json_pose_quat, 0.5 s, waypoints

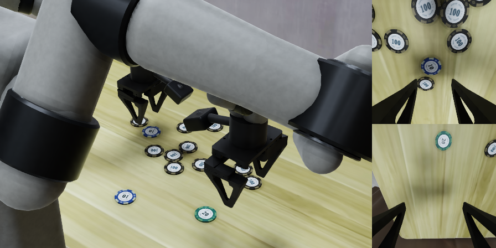R 304 -189 135, -1 -2 -100, 100 -2 -1, 89. L 462 148 52, 1 0 -100, -100 2 -1, 53. Camera -343 -554 768, 66 49 -57, 60 -80 0
{"right": {"position": [0.304, -0.189, 0.135], "rotation": [0.005, 0.715, 0.699, -0.010], "gripper": 0.089}, "left": {"position": [0.462, 0.148, 0.052], "rotation": [0.006, -0.700, 0.714, -0.003], "gripper": 0.053}}

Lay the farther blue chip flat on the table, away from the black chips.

{"right": {"position": [0.303, -0.191, 0.134]}, "left": {"position": [0.470, 0.146, 0.039], "rotation": [0.002, -0.697, 0.717, -0.002], "gripper": 0.054}}
